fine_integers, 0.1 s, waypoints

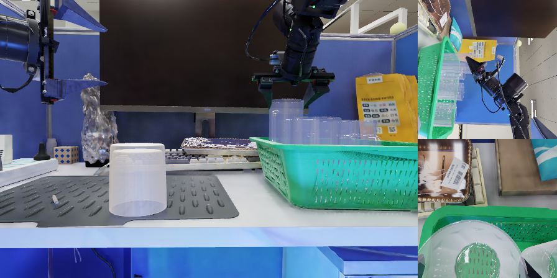R 577 -178 175, 70 -2 -71, -3 -100 0, 75. L 406 180 237, 66 -75 -1, 2 0 100, 88. Camera -29 -2 119, 100 0 -4, 0 -100 1
57722,-17794,17539,28992,-378,11906,7521,40593,18014,23721,15001,5817,5548,8780

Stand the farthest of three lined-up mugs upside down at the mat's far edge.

56720,-16797,23539,30050,-1234,12368,5692,42607,13019,24721,14962,5917,5649,8780
